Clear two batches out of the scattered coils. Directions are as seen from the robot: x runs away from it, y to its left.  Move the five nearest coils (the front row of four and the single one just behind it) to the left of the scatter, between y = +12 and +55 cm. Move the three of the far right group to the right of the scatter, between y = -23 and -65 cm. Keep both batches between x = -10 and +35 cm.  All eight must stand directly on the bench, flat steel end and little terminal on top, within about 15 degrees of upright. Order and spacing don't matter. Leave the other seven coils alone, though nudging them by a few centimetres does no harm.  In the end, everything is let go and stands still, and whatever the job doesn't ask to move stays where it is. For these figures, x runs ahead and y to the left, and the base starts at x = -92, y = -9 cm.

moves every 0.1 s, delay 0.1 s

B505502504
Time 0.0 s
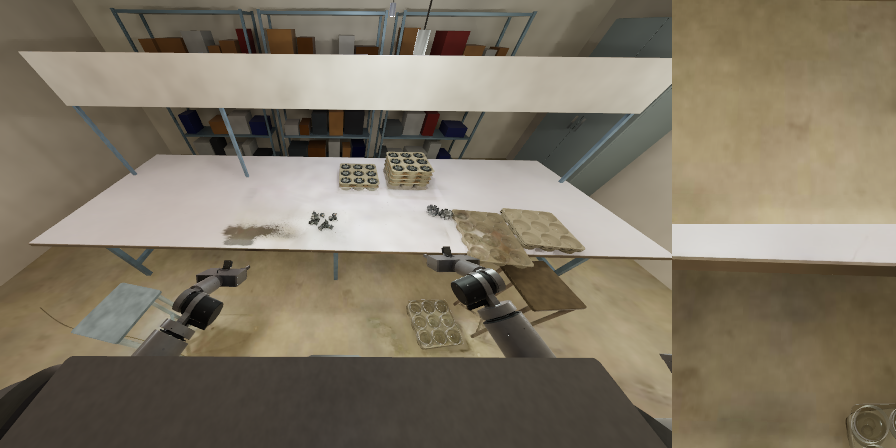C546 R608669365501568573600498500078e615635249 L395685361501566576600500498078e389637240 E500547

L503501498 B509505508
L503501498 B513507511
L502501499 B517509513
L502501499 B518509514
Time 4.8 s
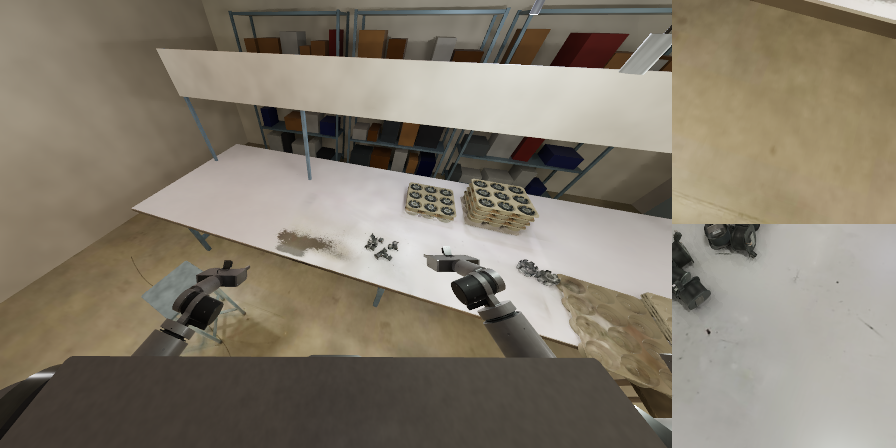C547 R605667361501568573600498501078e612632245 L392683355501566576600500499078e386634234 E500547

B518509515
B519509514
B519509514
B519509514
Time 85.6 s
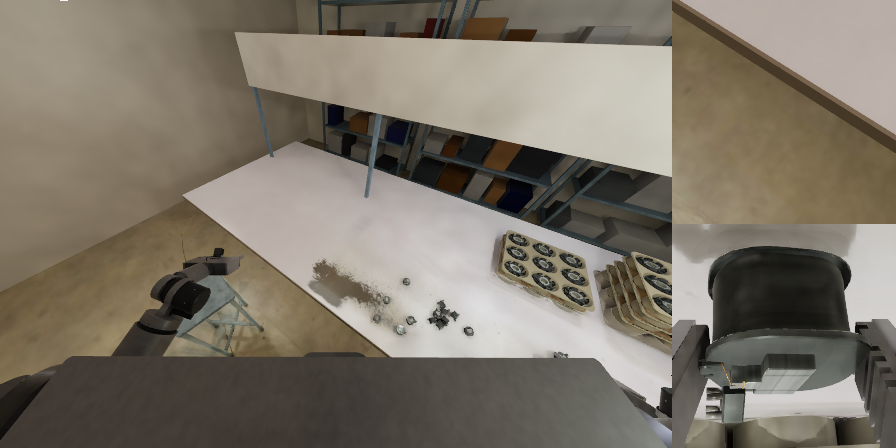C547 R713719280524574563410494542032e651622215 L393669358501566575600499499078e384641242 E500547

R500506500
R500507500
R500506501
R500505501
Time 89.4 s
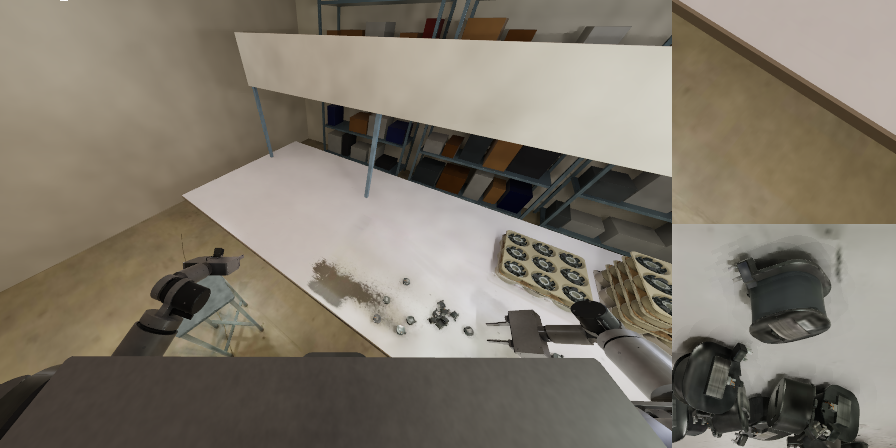C547 R649712300451584521461500408056e654621236 L393669358501566575600499499078e384641242 E500547

hold
hold
hold
hold
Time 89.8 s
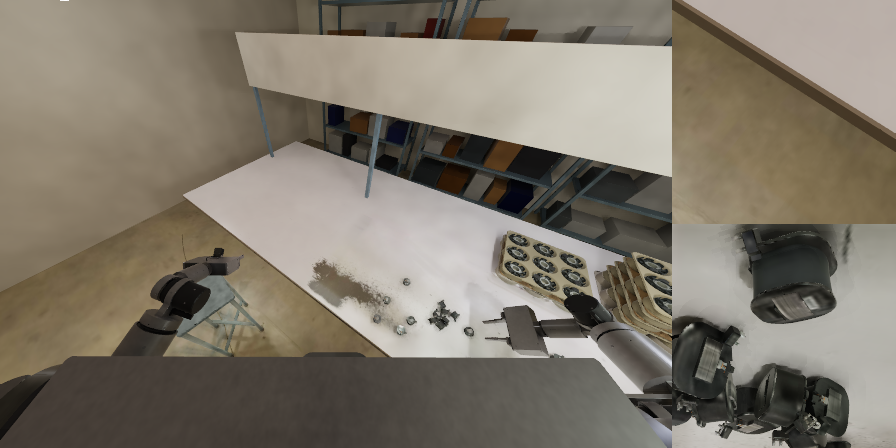C547 R648712301451585519465501406056e654621239 L393669358501566575600499499078e384641242 E500547

R497504501501497502489
R493508502501495503489
R491509503500495503500
R491509503501495503500
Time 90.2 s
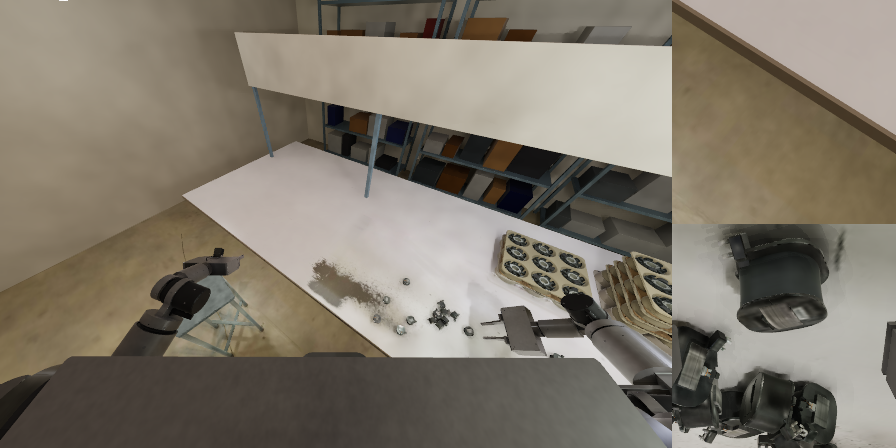C547 R646714301448584517470500405046e652621243 L393669358501566575600499499078e384641242 E500547

R491509503501495503500
R492509503501495503500
R492508504501495503500
R491508504500495503500
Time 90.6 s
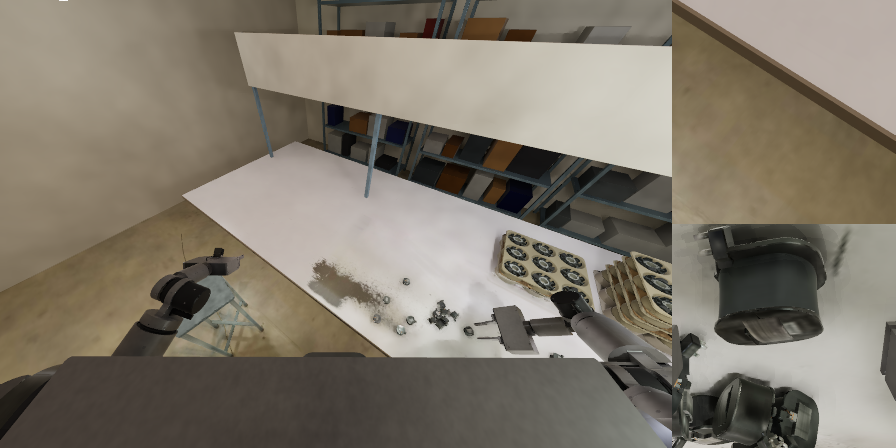C547 R643719301443581513478501402045e649621254 L393669358501566575600499499078e384641242 E500547

R491508504500496502500
R491508506
R494507503
R496507501e497499504 Le500498498
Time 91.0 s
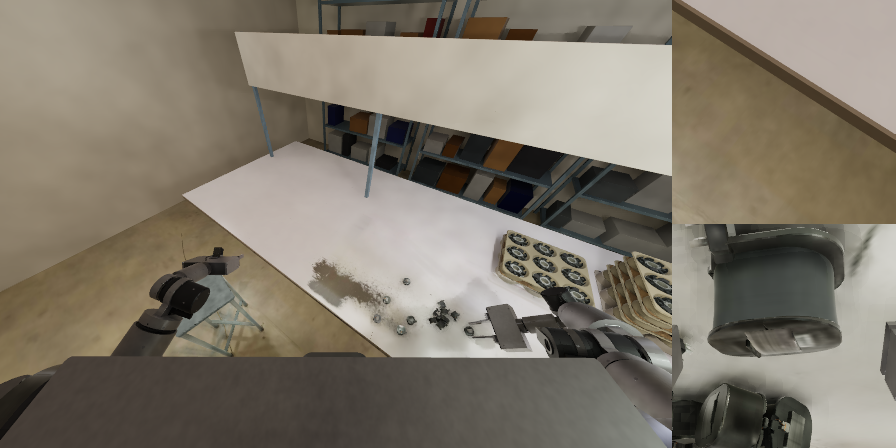C547 R639721303441580510483500401045e646618266 L393668358501566575600499499078e384641242 E500547

R497504500e498496504 Le500495498
R497502502
R499502501
hold
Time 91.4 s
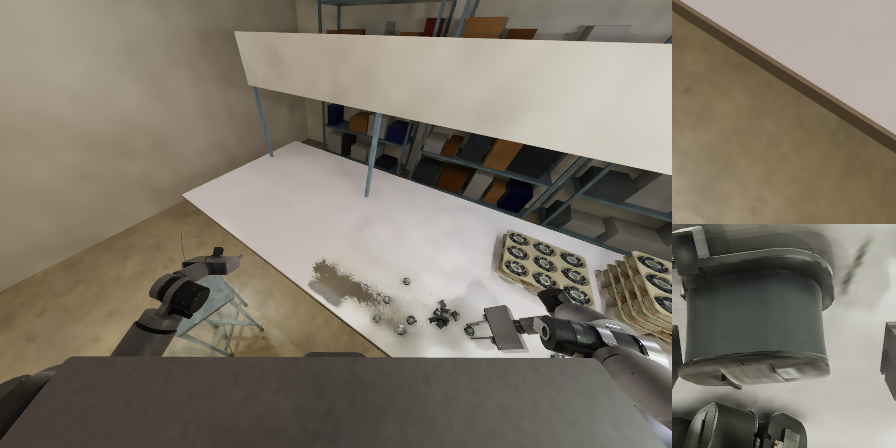C547 R638723302441580510483499402045e646618267 L393668358501566575600499499078e384641242 E500547

R499500500500500500460
R500500500500500500460
R500500500500500500470
R500499500500500500470
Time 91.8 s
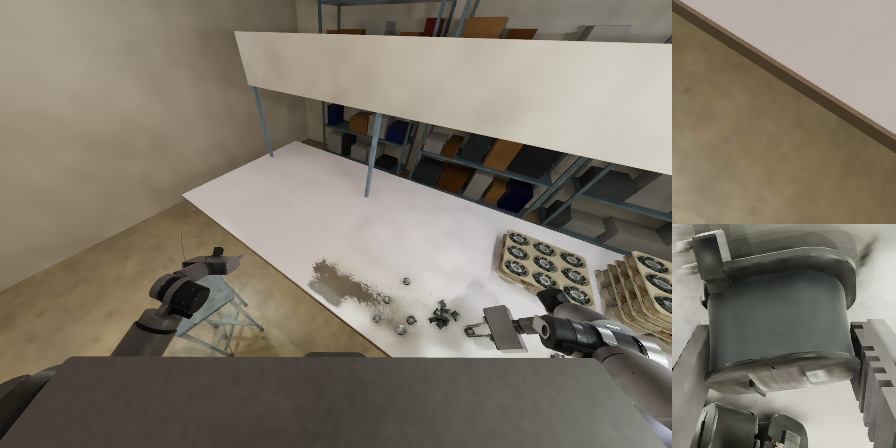C547 R638723302440580510483500401030e646618267 L393668358501566575600499499078e384641242 E500547

R500500500500500500470
R500490500
R500479500
R500469500
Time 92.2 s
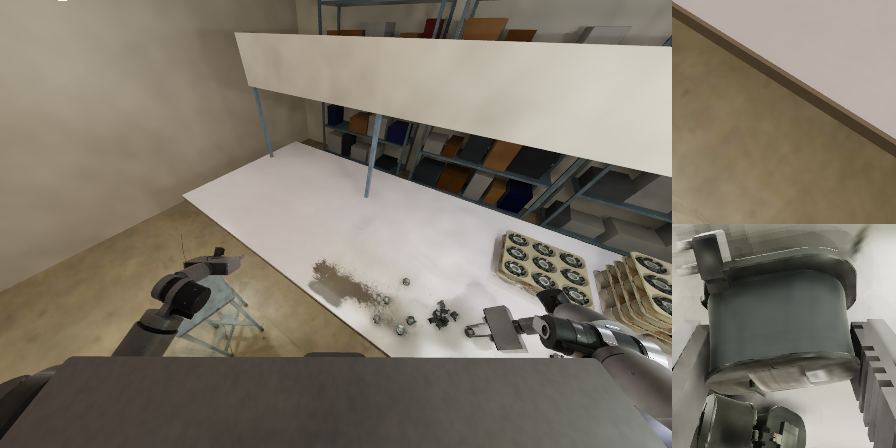C547 R638722302440580510483500401030e646617267 L394668359502565576600499498078e384640242 E500547

R511472502500502498490
R500478500500500499490 L500503499
R493473498e499532436 L500506499e500502498
R495466500e504541423 L500508499e499512500
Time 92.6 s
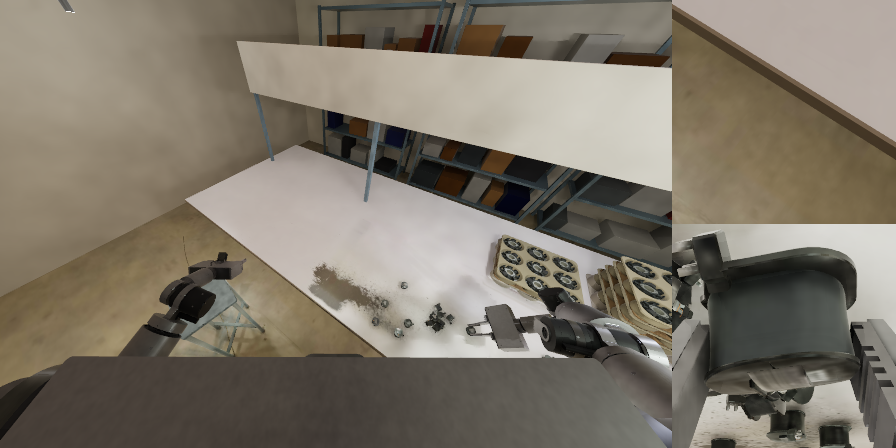C546 R639716306441580511482501402030e646613267 L393670360501565576600500499078e384636241 E500547

R497474491e506530440 L499512500e500512500
R495482489e504510468 L500509500
R498496494 L501502500
hold
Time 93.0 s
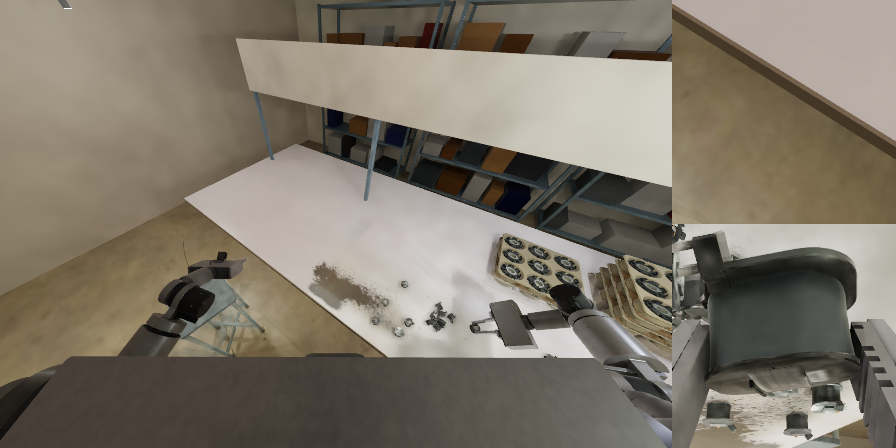C546 R639706303440580510482500402030e648620248 L395670359502565576600499498078e386636241 E500547

hold
hold
hold
R501502498e500500500
R502506492497498497490e499501500
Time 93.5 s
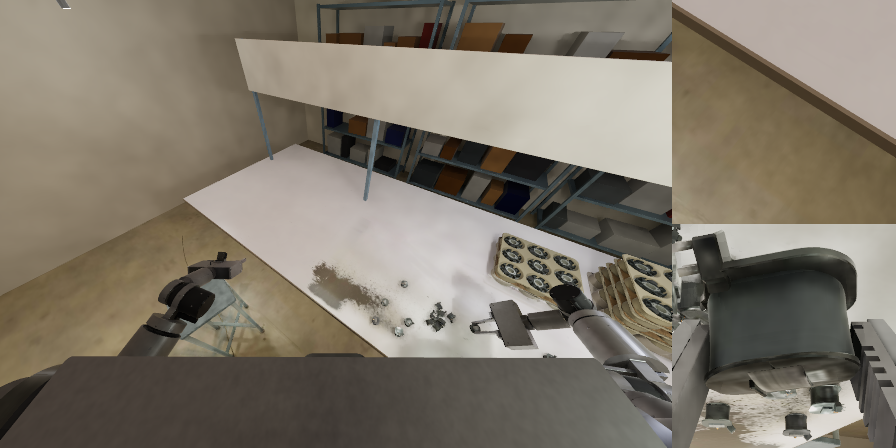C546 R639706303441580510483500402030e648620248 L395670359502565576600500498078e386636240 E500547

R505511485493496493490e499501501
R508515477489494490490e498500501
R513517470487492487490e498500501
R518518467486491484490e497501501
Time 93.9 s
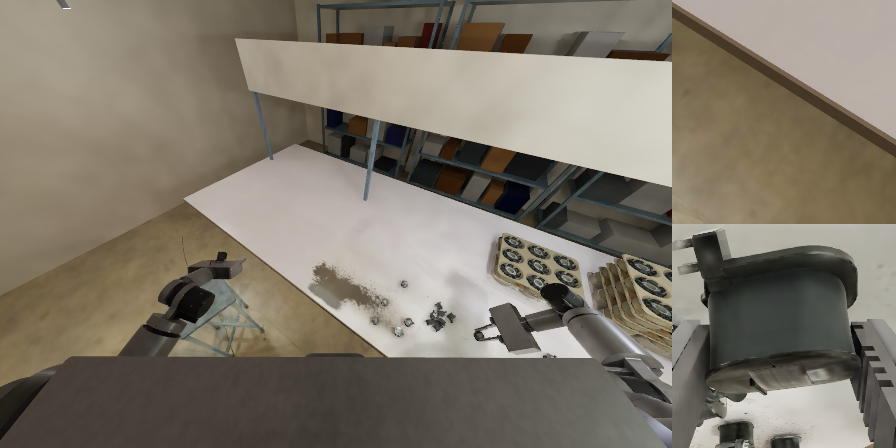C546 R642711295450587497488490401030e648620249 L395670359502565576600500498078e386636240 E500547

R522517465484489481490e496502501
R526515466484487478490e495502502
R530511470486486475490e494503500
R531508476489484473490e493504499
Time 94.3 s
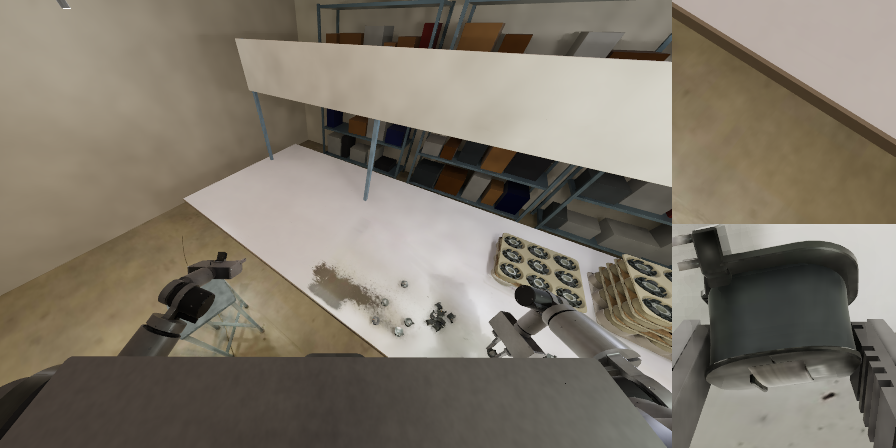C546 R653717281481594470498469405030e646621249 L395670359502565576600500498078e386636240 E500547

R530504484491482472490e492504499
R527500493494481472490e491504500
R521498502498480473490e490505499
R512497511502478474490e489506498
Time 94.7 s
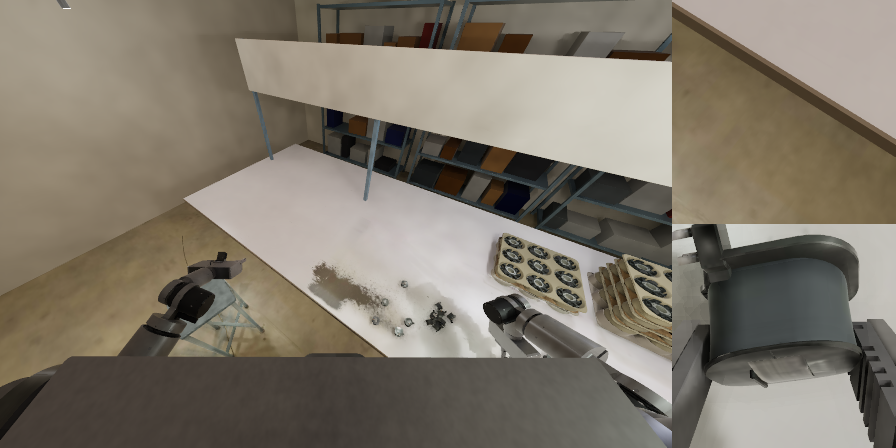C546 R663718276523589460505458409030e643622249 L395670359502565576600500498078e386636240 E500547

R500497518505476477490e488506498
R487499522508475481490e488507497
R475500524510474486490e487507496
R463502523512474490490e487507495
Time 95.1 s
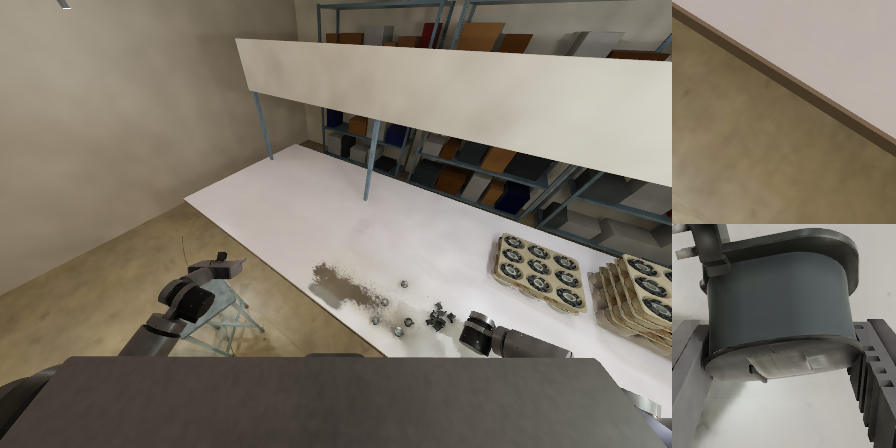C546 R663717284565575486524462411030e638625248 L395670359502565576600500498078e386636240 E500547

R452504519513475494490e487507495
R444505513512476498490e487507494
R440506507512478502490e488507493
R438506500511479505490e490506493
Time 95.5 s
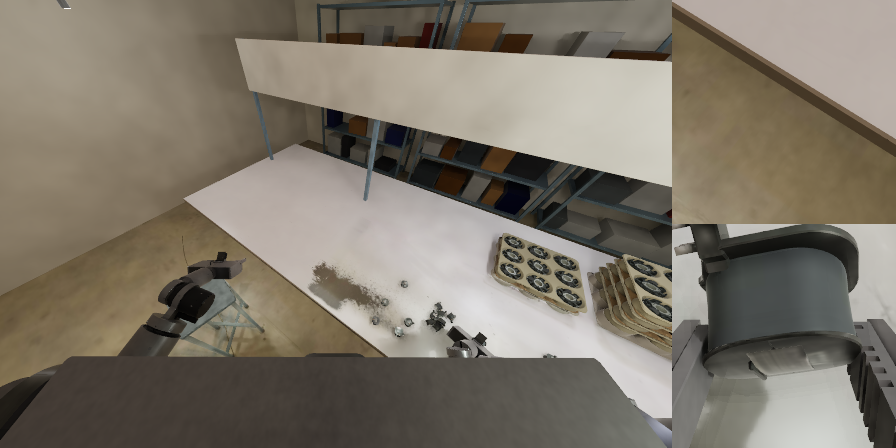C546 R642719292569569524553476418030e632627246 L395670359502565576600500498078e386636240 E500547

R439505494509481507490e491505493
R444504490507484508490e492505493
R451503487506487508490e493504494
R460501487504490507490e494503495
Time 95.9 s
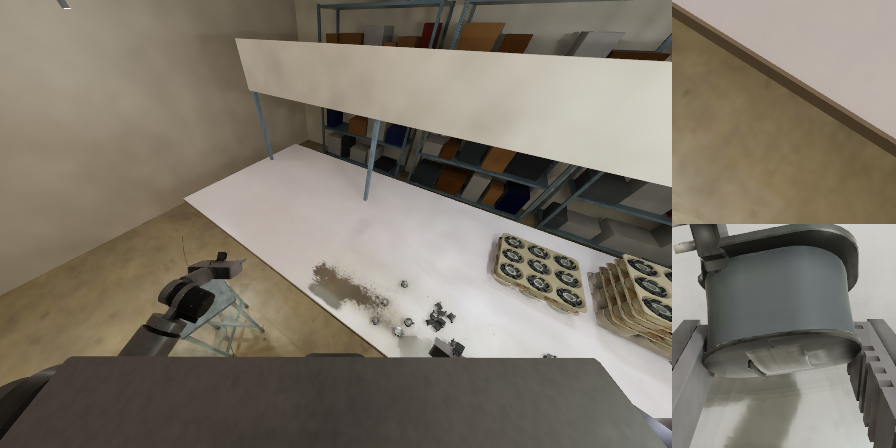C546 R617720289552570549574493433030e629629243 L395670359502565576600499498078e386636240 E500547

R471500490502493505490e496502496
R484501493502496503490e497502498
R494501497e499501499
hold
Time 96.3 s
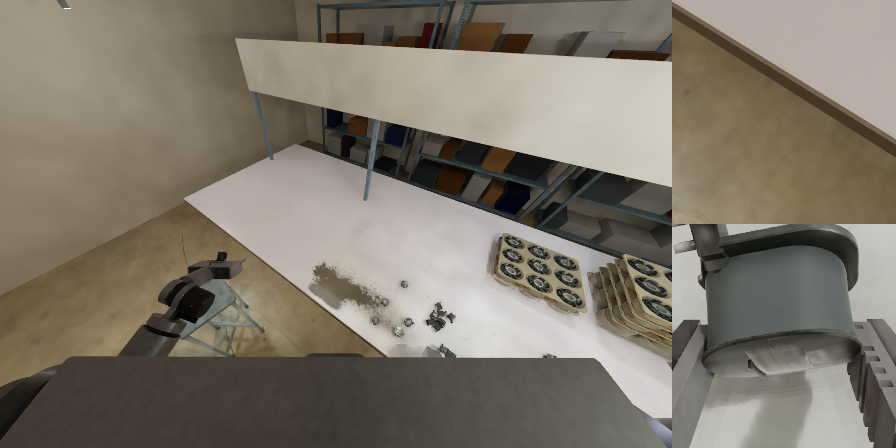C546 R606721285542571556580500440030e627630241 L395670359502565576600499498078e386636240 E500547

hold
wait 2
R500504500
R500507500
R500508500
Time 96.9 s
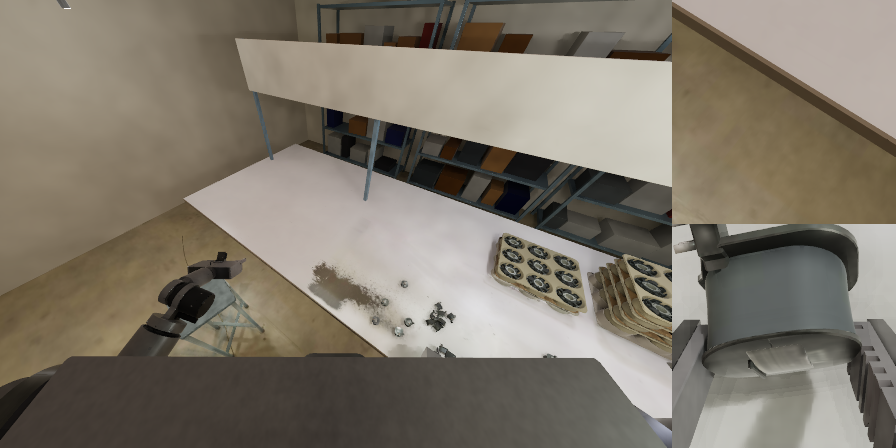C546 R606721285542571557580500440030e626630241 L395670359502565576600499498078e386636240 E500547

R500509500
R500508500
R499506500
R500505500
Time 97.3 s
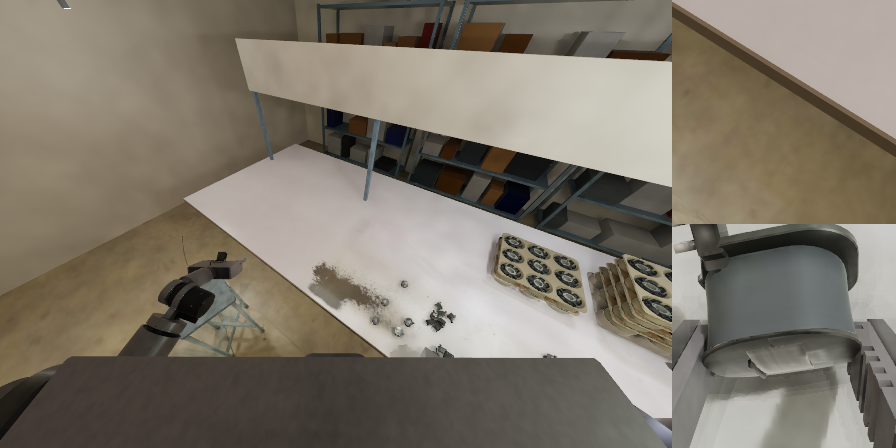C546 R606724286542571557580501440030e624631241 L395670359502565576600499498078e386636240 E500547

R500504500
R500503500
R499502500
R500502499499500500526
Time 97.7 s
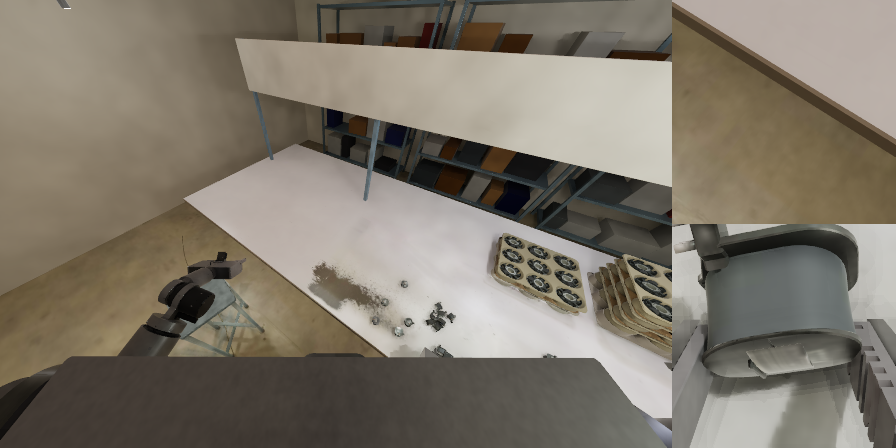C546 R606726286542571557580501440030e623631241 L395670359502565576600499498078e386636240 E500547

R500501500499500500526
R500500500500500500518
hold
hold
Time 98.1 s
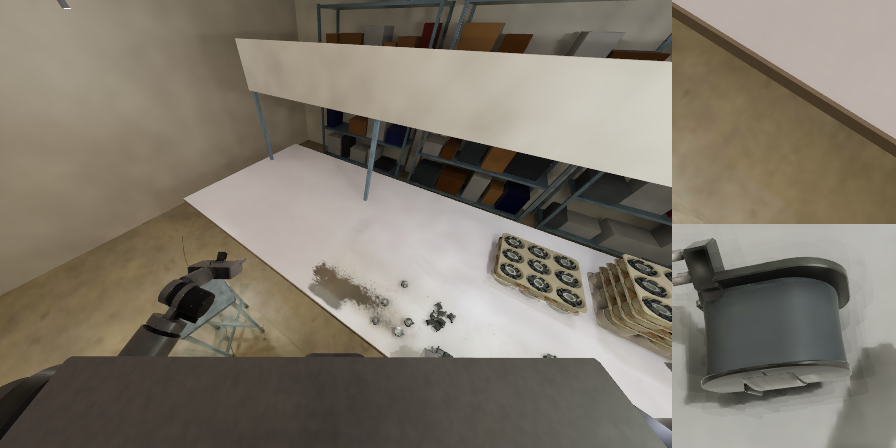C546 R606726285542571556580500440056e624631242 L395670359502565576600499498078e386636240 E500547

hold
R500500501494500505500
R501499502488500509500
R504497503486500510500
R503497502486500511500
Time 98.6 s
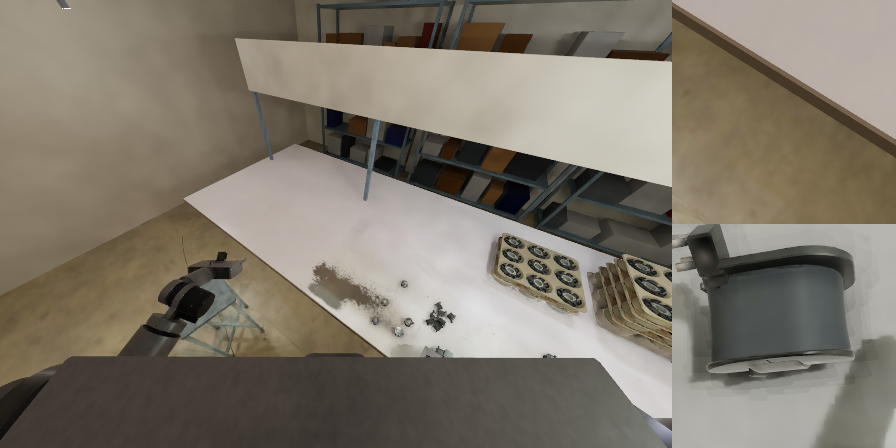C546 R606726285535581547580500441056e631628244 L395670359502565576600499498078e386636240 E500547

R503499502486501511500
R502500502486501510500
R502500502486500510500
R502500502486500511500
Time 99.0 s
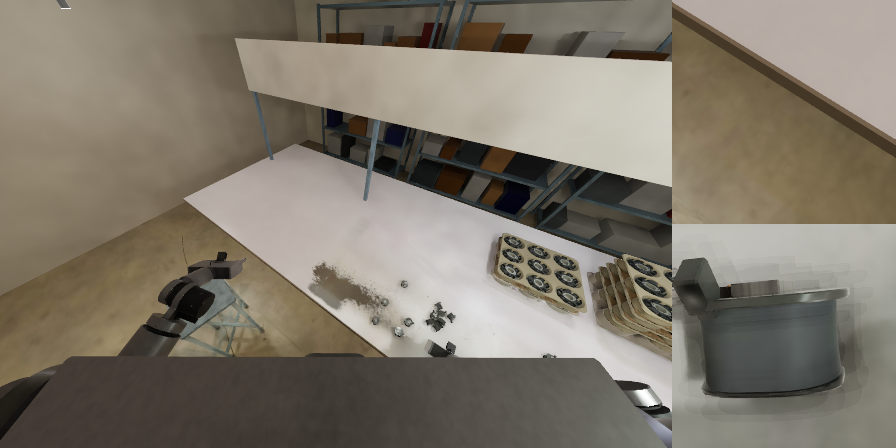C546 R606726285523592530580499440056e641622249 L395670359502565576600499498078e386636240 E500547

R502500503486501511500
R501500502487501510500
R501500502492501506500
R501500502492501506500
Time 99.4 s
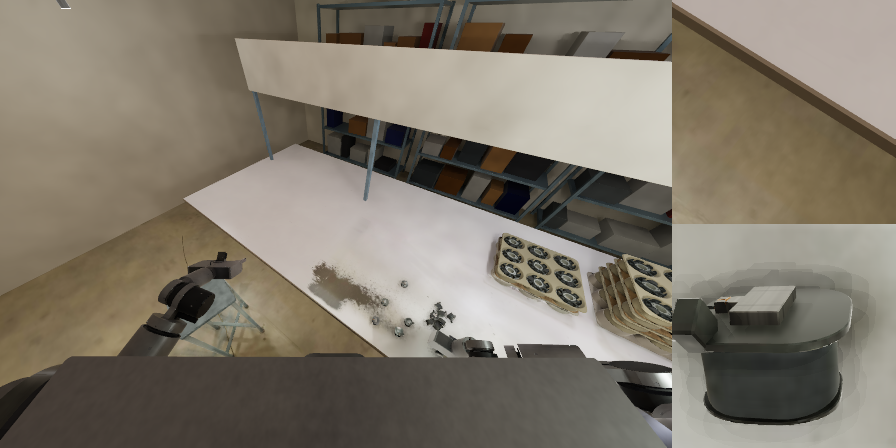C546 R607726286507599509581500441056e649615256 L395670359502565576600499498078e386636240 E500547

R501500501490500508500
R501499502492501506500
R501500502491501506500
R501500501489500508500
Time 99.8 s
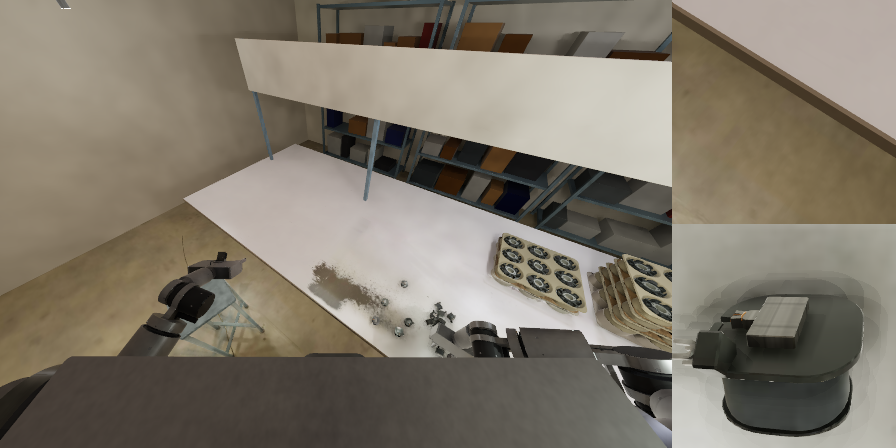C546 R607726286497600496581500441056e650611261 L395670359502565576600499498078e386636240 E500547

R500499502491501507500
R499499502491501507500
R500500501489501508500
R499500502491502507500
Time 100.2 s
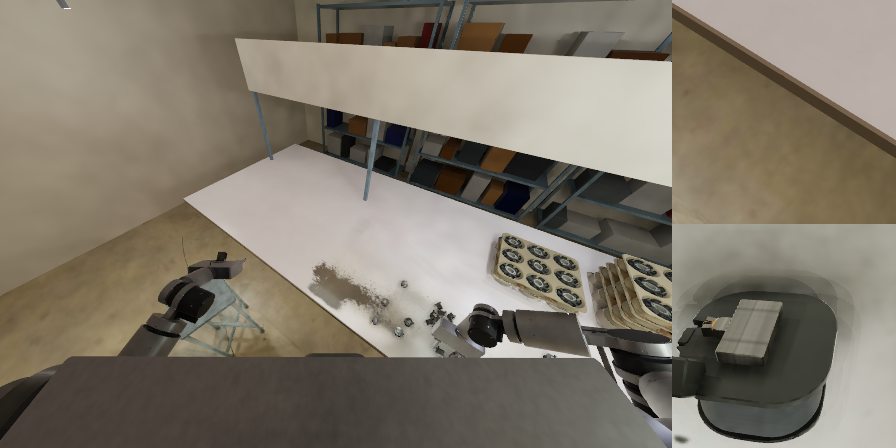C546 R608726286489598483581499442056e650608267 L395670359502565576600499498078e386636240 E500547

R498499502491501507500
R500499501489500508500
R498499502491501506500
R497500500496502503500
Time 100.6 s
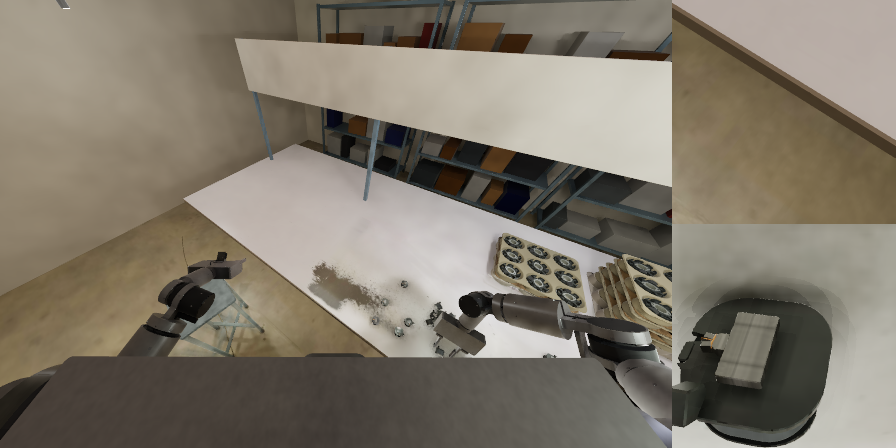C546 R609726287477592468581500441056e644609273 L395670359502565576600499498078e386636240 E500547

hold
hold
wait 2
R500502500500499500500
R499504499
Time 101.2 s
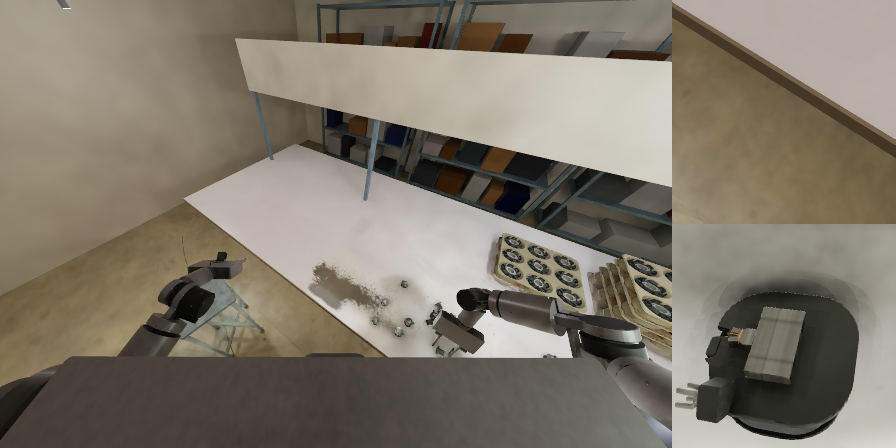C546 R608726288475591466581500441056e642610274 L395670359502565576600499498078e386636240 E500547

R498505498500499500500
R497505498500498500500
R498503499500499500460
R499501500500500500460
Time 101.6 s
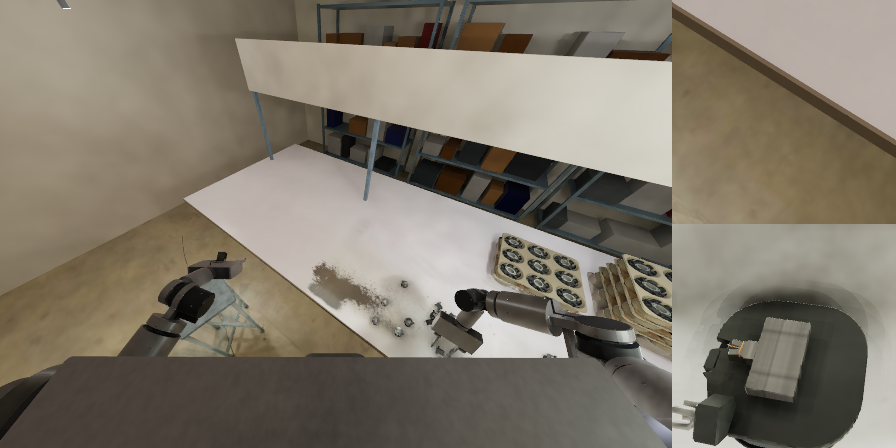C546 R607727287475591466582500442046e641611274 L395670359502565576600499498078e386636240 E500547

R500500500500500500464
R500500500500500500468
R500500500500500500468
R500500500500500500468
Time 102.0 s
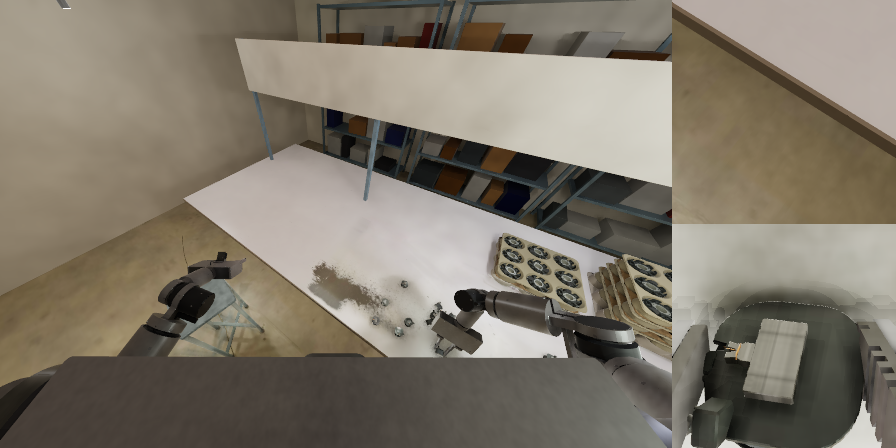C546 R607727287475591466582500442033e641610274 L395670359502565576600499498078e386636240 E500547

R500490500
R500480500
R502472501
R502467501
R508469498501505494490
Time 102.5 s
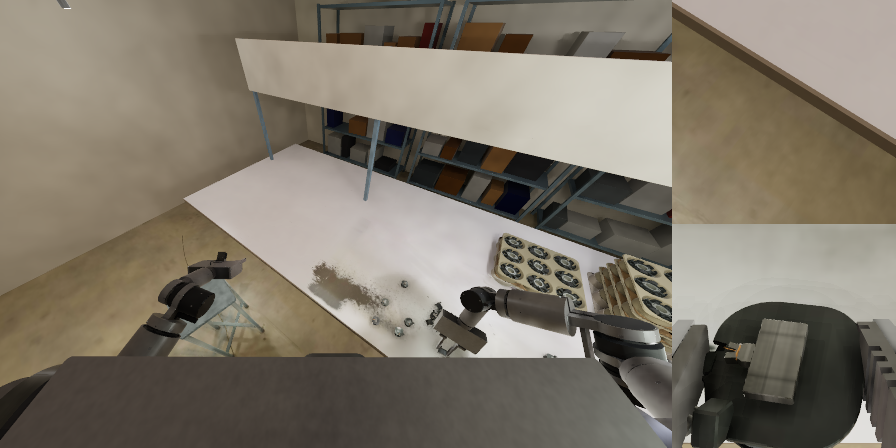C546 R606718286475591465582500442033e648606273 L395670359502565576600499498078e386636240 E500547

R513474496502510488490
R518475493503511486490
R521475491503512486490
R524475490503512486490
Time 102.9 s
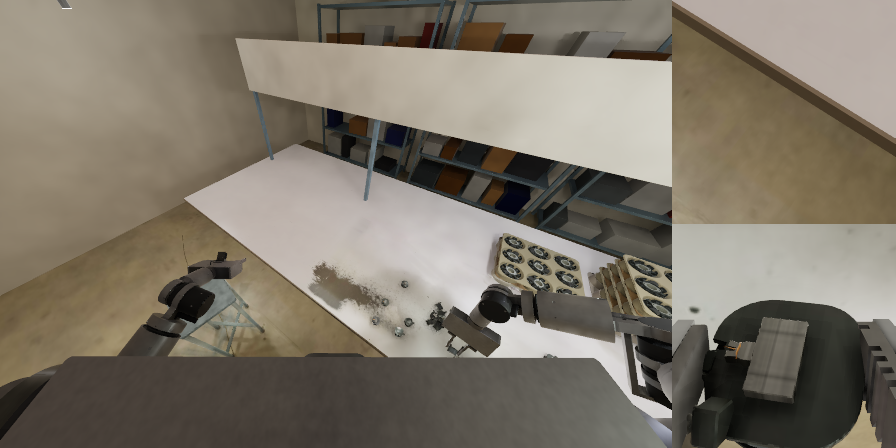C546 R610708285484594470572491431033e656599269 L395670359502565576600499498078e386636240 E500547

R523474490503511486490
R514485495501506492490
R505497499
hold
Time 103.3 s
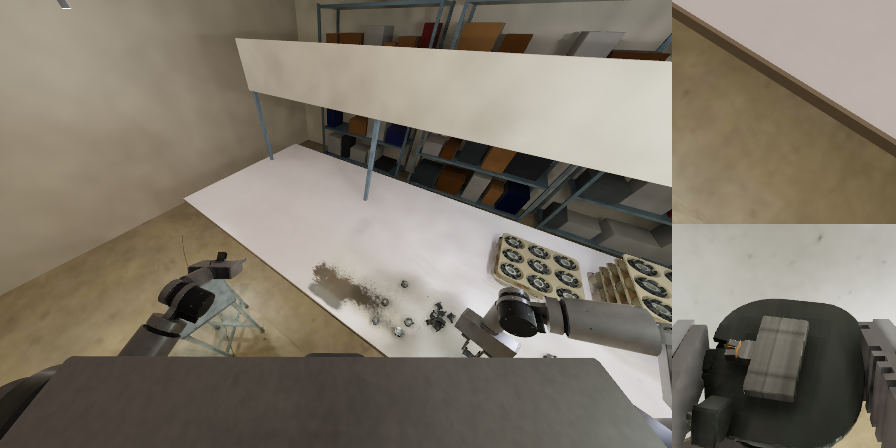C546 R619699280497597474559481421033e663594264 L395670359502565576600499498078e386636240 E500547

hold
hold
R502501502501501499490e500501499
R508506507502505496490e498505499
R517512513502511492490e495510499
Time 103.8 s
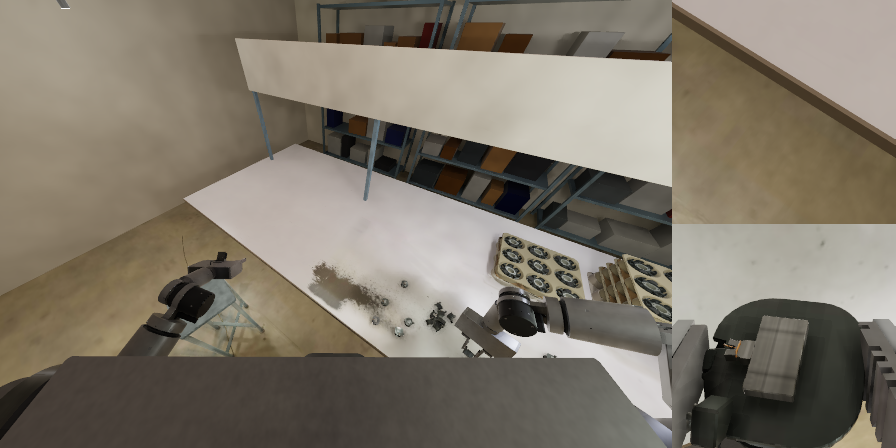C546 R620699282498597475557481420033e662594264 L395670359502565576600499498078e386636240 E500547

R526518517503516488490e492515498
R533521517503520485490e490518496
R540523513503524483490e488521494
R546525505504528481490e487524491
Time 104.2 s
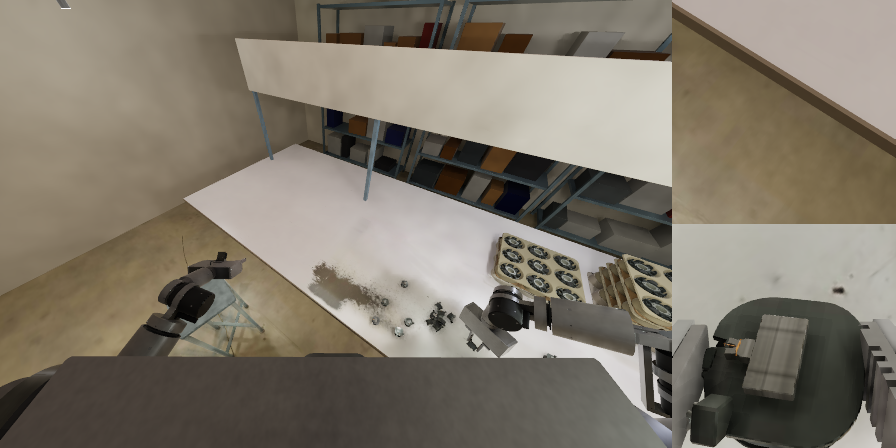C546 R632706289511597478529476407033e659600263 L395670359502565576600499498078e386636240 E500547

R551525494503531478490e485525488
R554523480501532476490e483527486
R554520465500532476490e482526482
R553517450499532475490e483525479
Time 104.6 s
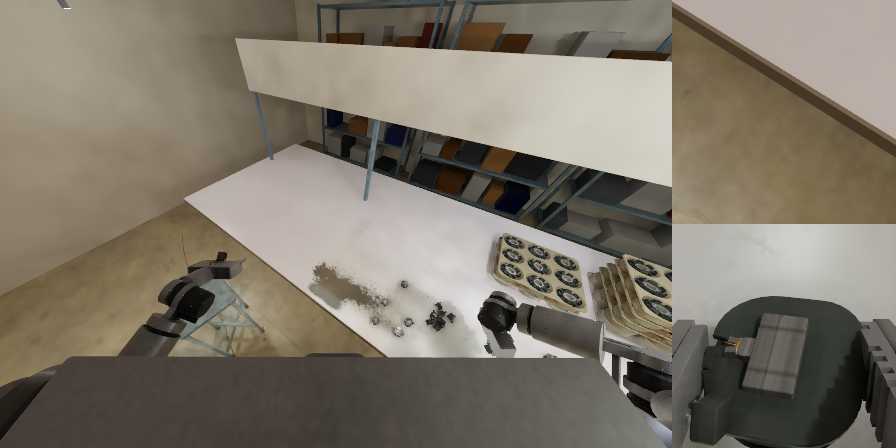C546 R652715286529592474482478404033e653610259 L395670359502565576600499498078e386636240 E500547

R549512438497530474490e482523478
R542506430496527475490e483521478
R535500427495524476490e484517478
R527496429494520478490e485515480
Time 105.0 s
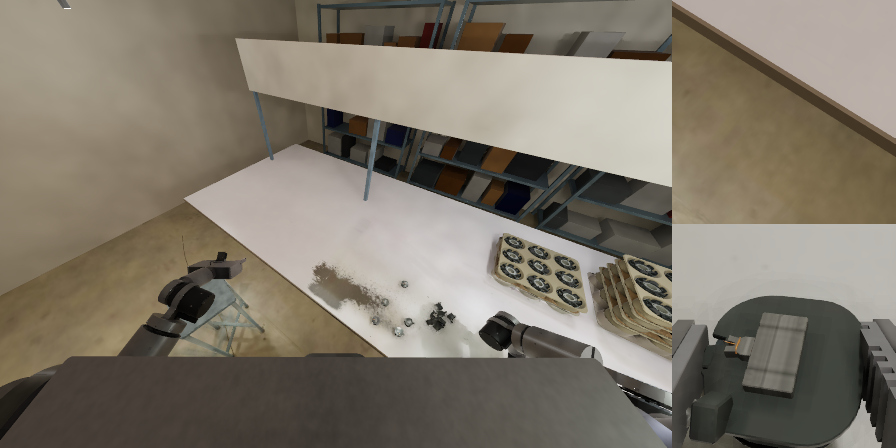C546 R673720262545577454436493424033e646619250 L395670359502565576600499498078e386636240 E500547

R519494438494515482490e488511483
R512493452495510487490e491508487
R506495472497506492490e495504492
R502498490499502497490e498502497
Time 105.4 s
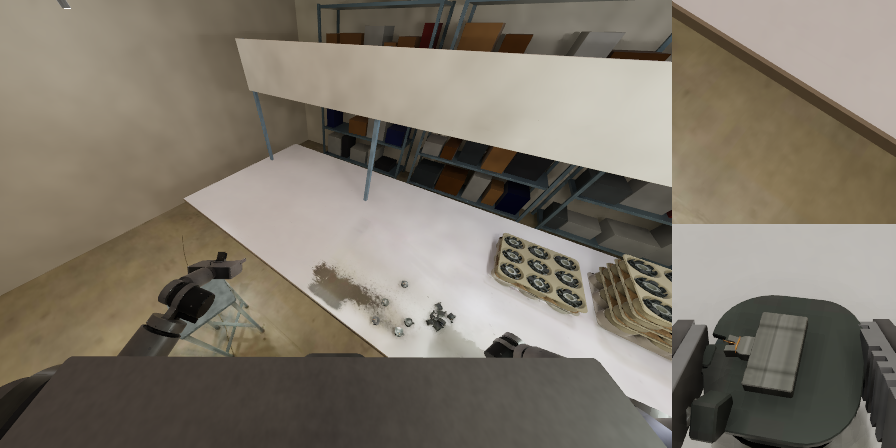C546 R683717235551558437419508442033e641624243 L395670359502565576600499498078e386636240 E500547

hold
hold
hold
hold
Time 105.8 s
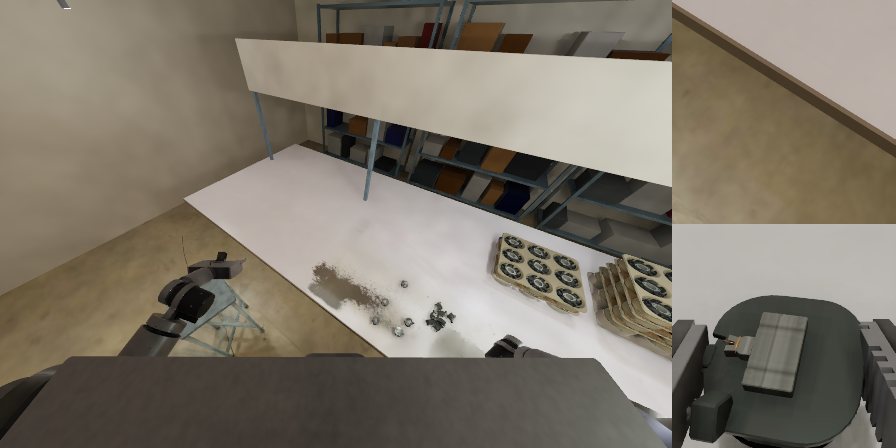C546 R683717234552557436419509443033e640625242 L395670359502565576600499498078e386636240 E500547

R500504500
R500508500
R499510500
R499510500
R499509500
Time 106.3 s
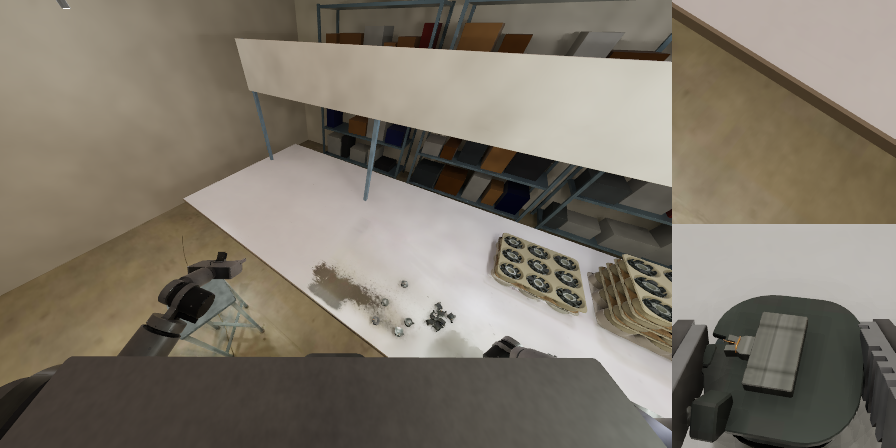C546 R683719233552556435418509443033e637626244 L395670359502565576600499498078e386636240 E500547

R500509501
R499508501
R499507501
R499506501
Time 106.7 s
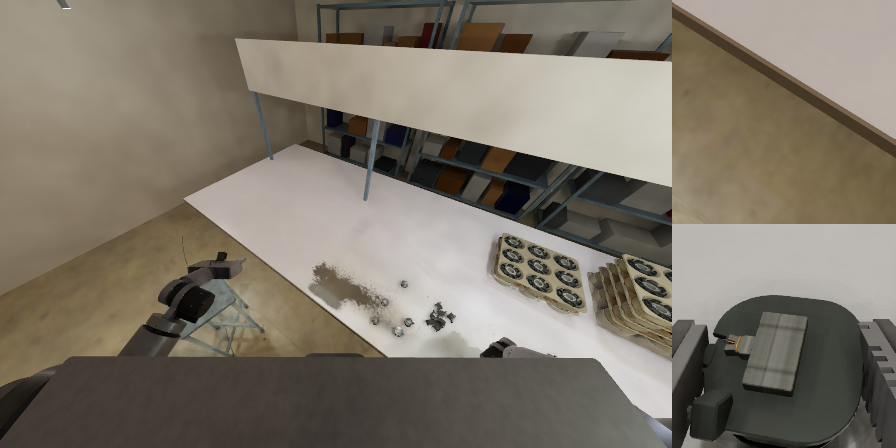C546 R683723233551556435418509443033e631628248 L395670359502565576600499498078e386636240 E500547

R499505501
R499503501
R499502501
R499501500500500500524
